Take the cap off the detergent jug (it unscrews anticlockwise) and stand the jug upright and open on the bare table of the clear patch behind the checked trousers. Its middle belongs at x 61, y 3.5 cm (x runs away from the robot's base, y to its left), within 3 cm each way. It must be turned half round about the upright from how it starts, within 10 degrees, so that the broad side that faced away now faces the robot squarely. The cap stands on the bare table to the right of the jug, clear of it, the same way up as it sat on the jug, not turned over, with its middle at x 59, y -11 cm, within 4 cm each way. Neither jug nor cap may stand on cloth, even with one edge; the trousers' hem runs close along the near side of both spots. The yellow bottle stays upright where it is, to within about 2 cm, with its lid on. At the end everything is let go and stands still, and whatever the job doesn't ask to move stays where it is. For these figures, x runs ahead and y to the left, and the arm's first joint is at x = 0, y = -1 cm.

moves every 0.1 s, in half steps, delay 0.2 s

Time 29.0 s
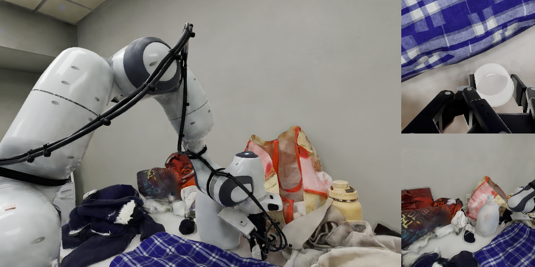C501 R542607430509598518447489584046e468468364

R496498498
R496498498
R496498498
R496498498
R496498498
R496498498
R496498498
R496498498502500501522
R496498498502500501522
R498498499500500500522
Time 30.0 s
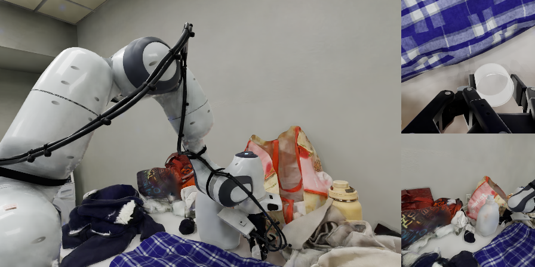C501 R542607430509598518447489584046e468468364

R501496503500498500514
R500470500501498498505
R497446497
R489418485
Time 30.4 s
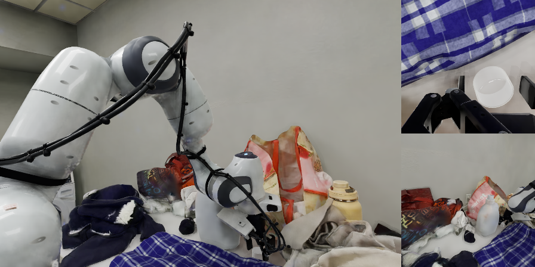C501 R541607429508598518447489584068e467467364

R479400472
R470396457
R466398447
R464414446
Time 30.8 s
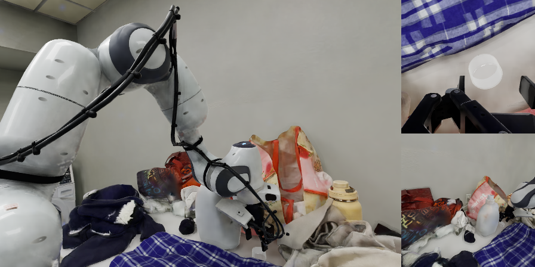C501 R541597429509597520447488584068e463463359

R465428449
R474456463495504502500
R484476476495504502500
R493492484495504502500
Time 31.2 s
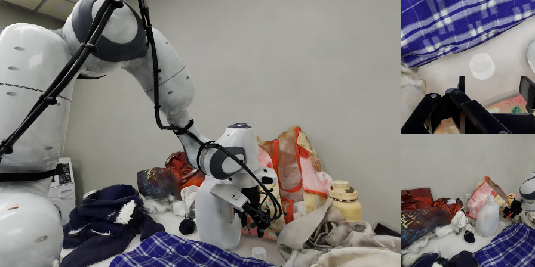C501 R537584423509597521446487583068e455456351

R500500489495504502500
R503502493495504502500
R505502493495504502500
R504500495
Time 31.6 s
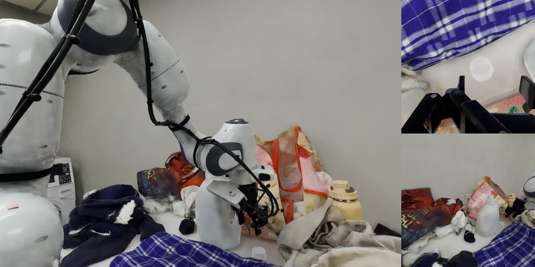C501 R535582422509597521446487583068e452454348

R504498500
R506496502
R507496505
R505496504
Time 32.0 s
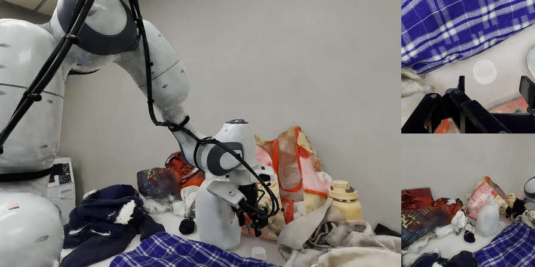C501 R534582420508598519447489584068e452454348

R505500504
hold
hold
R502504501
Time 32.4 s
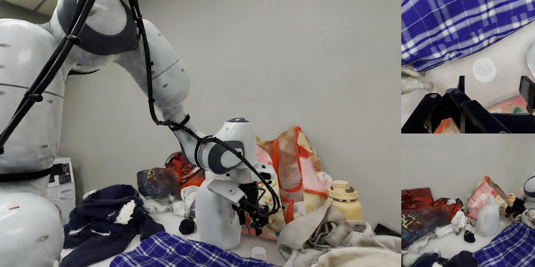C501 R535582421508598519447489584068e452454348

R502504501
R502504501
R502504501
hold
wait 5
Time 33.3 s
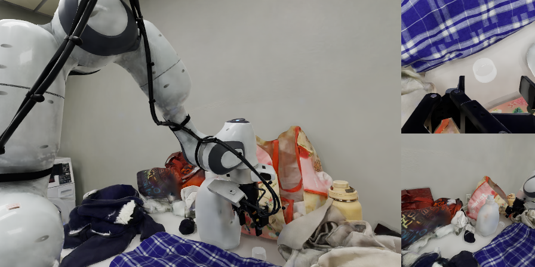C501 R535582421508598518447489584068e452454348

hold
hold
hold
hold
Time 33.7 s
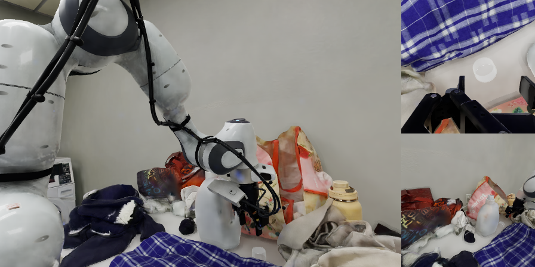C501 R535582421508598518447489584068e452454348

hold
hold
hold
hold
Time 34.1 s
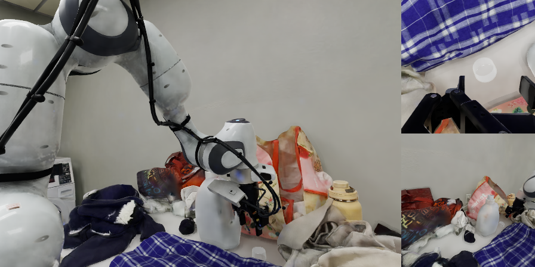C501 R535582421508598518447489584068e452454348

hold
hold
hold
hold
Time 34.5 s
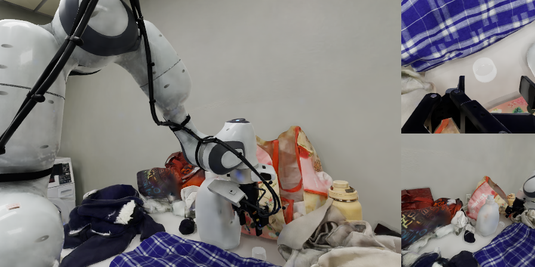C501 R535582421508598518447489584068e452454348

done
